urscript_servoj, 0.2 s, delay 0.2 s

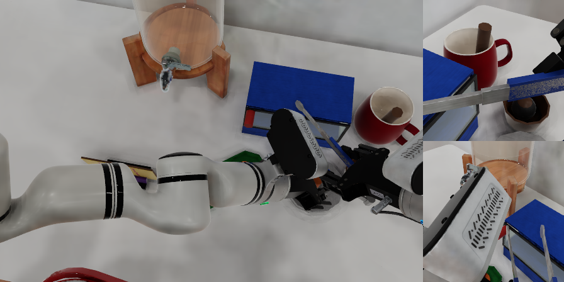R joints 17 55 -139 -113 -117 -17 184, 350 -185 169, 49 49 -72, 71 -71 0, 44. L joints -62 -122 146 59 143 26 -202, 355 -179 64, 32 -62 -72, -89 -46 1, 29. Camera 115 -27 754, 39 5 -92, 12 -99 0
servoj([0.2964, 0.9518, -2.4195, -1.9719, -2.0359, -0.2918, 3.2031]) # right
rq_move(66) # right
servoj([-1.0748, -2.1324, 2.5546, 1.0250, 2.4897, 0.4561, -3.5248]) # left
rq_move(130) # left

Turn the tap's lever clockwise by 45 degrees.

rq_move(72) # right
servoj([-0.6700, -2.0472, 2.3650, 1.4962, 2.8066, 0.7683, -3.9051]) # left
rq_move(156) # left
